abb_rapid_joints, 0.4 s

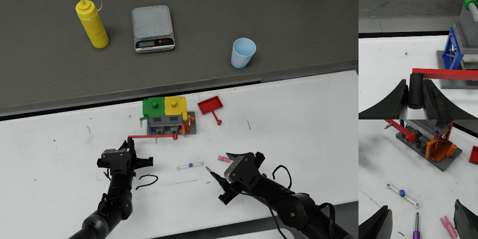R joints 23 66 -31 41 15 -51, 271 -138 145, 60 45 -67, 61 -79 2, 61. L joints -37 101 -38 -44 -36 21, 387 127 89, 87 -11 -48, -12 -99 1, 13. Camera 161 1 794, 38 -5 -92, -14 -99 0
T_ROB_R: MoveAbsJ [23.4,66.2,-30.9,41.1,14.6,-51.0], vmax, fine, tool0;
T_ROB_R: g_MoveTo 61.0;
T_ROB_L: MoveAbsJ [-37.5,100.8,-38.1,-43.5,-36.3,21.1], vmax, fine, tool0;
T_ROB_L: g_MoveTo 13.3;

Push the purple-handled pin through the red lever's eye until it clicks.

T_ROB_R: MoveAbsJ [29.1,66.6,-22.1,32.3,-0.9,-41.2], vmax, fine, tool0;
T_ROB_R: g_MoveTo 47.1;
T_ROB_L: MoveAbsJ [-43.2,102.1,-45.6,-61.7,-34.8,35.8], vmax, fine, tool0;
T_ROB_L: g_MoveTo 0.0;
